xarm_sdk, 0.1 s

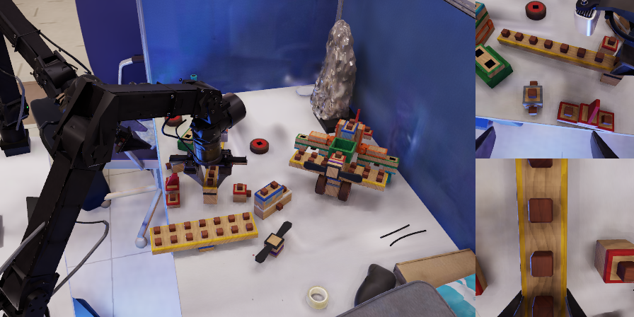R 406 -100 57, 6 10 -99, 89 -45 0, 31. L 295 35 130, 77 -12 -63, -9 -99 7, 76. Camera 161 -819 740, 31 71 -63, 92 -40 0
right.set_servo_cartesian([406.4, -99.5, 57.1, 179.7, -6.7, 63.5])
right.set_gripper_position(304)
left.set_servo_cartesian([294.7, 34.6, 130.3, 173.5, -50.9, -0.1])
left.set_gripper_position(740)

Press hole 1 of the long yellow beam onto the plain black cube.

right.set_servo_cartesian([406.1, -100.4, 54.0, 180.0, -6.6, 63.7])
right.set_gripper_position(3)
left.set_servo_cartesian([294.7, 34.7, 130.2, 173.5, -50.8, -0.1])
left.set_gripper_position(749)
